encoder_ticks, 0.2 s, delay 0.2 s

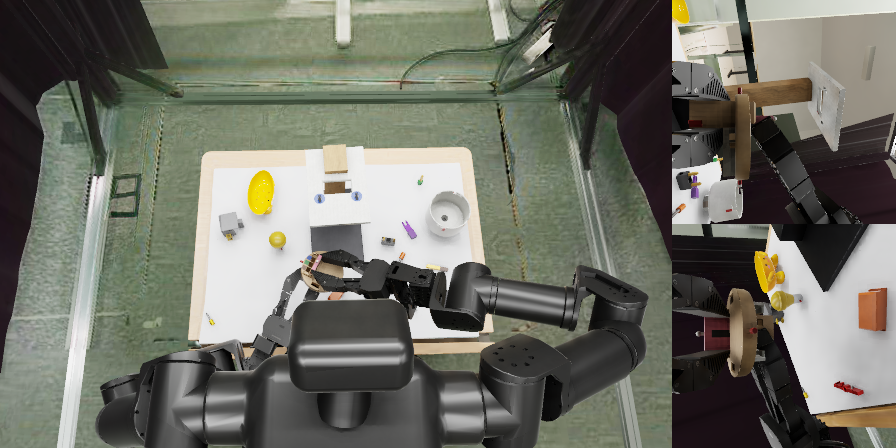R joints -42 -63 85 -131 120 -10 11, 303 36 201, 36 84 -40, -87 46 18, 39. L joints 2 41 -65 -81 -4 -51 46, 298 66 152, 87 -47 16, -46 -88 -12, 28. Camera 3 16 1334, 34 -1 -94, -2 -100 1
1571,1329,3020,562,3416,1940,2178,39,2070,2520,1313,1126,2007,1464,2568,28

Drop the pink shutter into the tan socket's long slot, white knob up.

1571,1328,3019,557,3413,1938,2176,25,2066,2516,1315,1133,2010,1455,2562,14
